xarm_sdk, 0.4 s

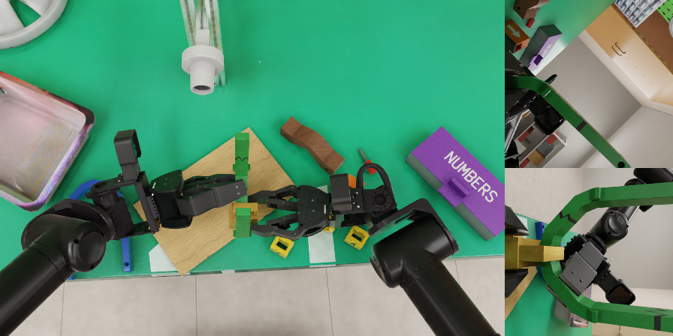R 425 5 105, 0 99 -11, 100 0 -1, 36. L 461 17 162, 15 -98 13, -69 -1 72, 12. Camera 207 4 978, 33 -1 -94, -4 -100 0
right.set_servo_cartesian([425.3, 4.9, 104.7, -176.5, -83.9, 86.3])
right.set_gripper_position(279)
left.set_servo_cartesian([460.9, 17.2, 161.7, 79.4, -42.9, 15.8])
left.set_gripper_position(95)

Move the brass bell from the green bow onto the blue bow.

right.set_servo_cartesian([421.1, 6.2, 105.5, -147.9, -82.4, 57.9])
right.set_gripper_position(181)
left.set_servo_cartesian([460.9, 17.6, 161.1, 79.6, -42.9, 15.8])
left.set_gripper_position(0)
